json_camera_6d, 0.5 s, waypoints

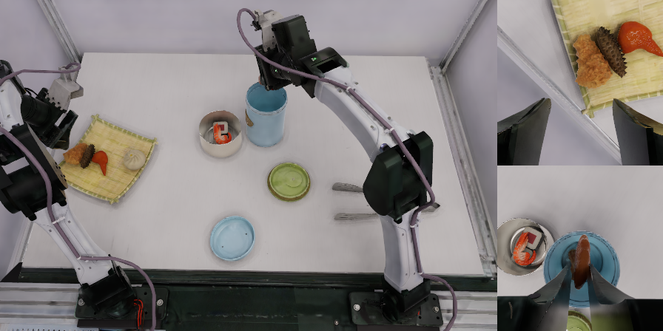R 42 -210 957, -39 -26 88, 87 -43 26, 14. L -474 -77 1005, 24 14 96, 77 58 -28, 61. Camera 945, 0 -50 -87
{"right": {"position": [0.042, -0.210, 0.957], "rotation": [-0.312, -0.865, -0.392, 0.867, -0.428, 0.255], "gripper": 0.014}, "left": {"position": [-0.474, -0.077, 1.005], "rotation": [0.596, -0.802, -0.032, 0.765, 0.580, -0.280], "gripper": 0.061}}

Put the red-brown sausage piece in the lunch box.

{"right": {"position": [0.043, -0.210, 0.955], "rotation": [-0.311, -0.866, -0.392, 0.867, -0.428, 0.255], "gripper": 0.007}, "left": {"position": [-0.471, -0.062, 1.007], "rotation": [0.570, -0.821, 0.014, 0.778, 0.534, -0.331], "gripper": 0.061}}
